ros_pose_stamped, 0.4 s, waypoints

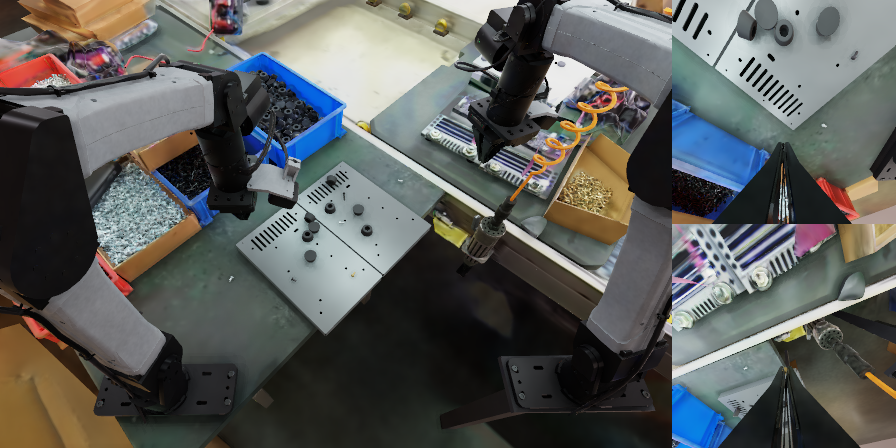R 365 -219 129, -4 -1 -100, -91 -40 4, 5. L 269 214 94, -3 2 -100, -100 0 3, 4. Camera -91 62 614, 54 -1 -84, -2 -100 0
right_pose: {position: {x: 0.3651, y: -0.2193, z: 0.1289}, orientation: {x: 0.838, y: -0.546, z: -0.016, w: 0.014}}
right_gripper: {position: 0.0047}
left_pose: {position: {x: 0.2690, y: 0.2138, z: 0.0936}, orientation: {x: 0.706, y: -0.708, z: -0.019, w: 0.004}}
left_gripper: {position: 0.0041}

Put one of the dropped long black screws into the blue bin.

right_pose: {position: {x: 0.3502, y: -0.3578, z: 0.1594}, orientation: {x: 0.844, y: -0.537, z: -0.008, w: 0.000}}
right_gripper: {position: 0.0000}
left_pose: {position: {x: 0.3448, y: 0.2769, z: 0.1237}, orientation: {x: 0.854, y: -0.521, z: -0.004, w: 0.000}}
left_gripper: {position: 0.0000}
